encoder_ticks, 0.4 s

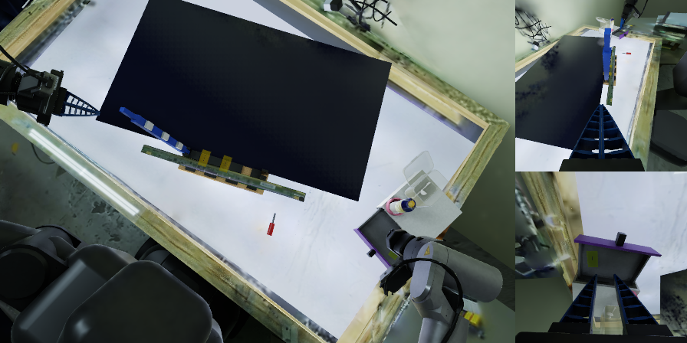R joints -102 -81 98 -73 71 -71 -75, 481 -391 64, 17 1 -98, 3 100 1, 29. L joints 78 89 69 -91 -13 -80 5, 271 396 186, 41 -75 -53, -88 -48 1, 0. Camera 249 -66 927, 18 9 -98, 60 -80 4
893,1125,3166,1216,2855,1245,1194,29,2932,3062,2835,1017,1895,1141,2109,0

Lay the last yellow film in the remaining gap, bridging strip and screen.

910,1129,3168,1277,2846,1241,1157,29,2932,3062,2835,1017,1895,1141,2109,0
